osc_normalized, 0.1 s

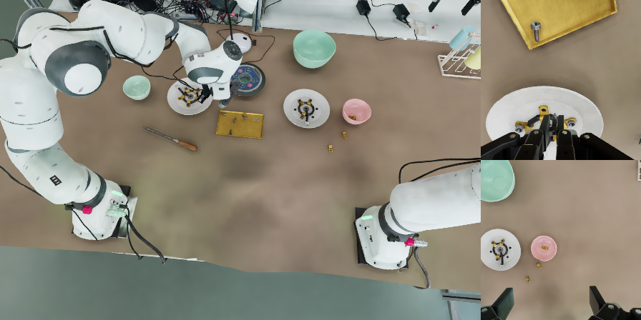R 521 -539 510, -2 0 -100, -3 -100 0, 88. L 451 201 94, 11 40 -91, -92 38 5, 12. Camera -230 -12 1044, 40 3 -92, 9 -100 1

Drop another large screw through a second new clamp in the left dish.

[0.000, 0.000, 0.000, 0.000, 0.000, 0.000, -1.00, 0.007, 0.014, -0.016, 0.033, -0.021, -0.002, 0.99]
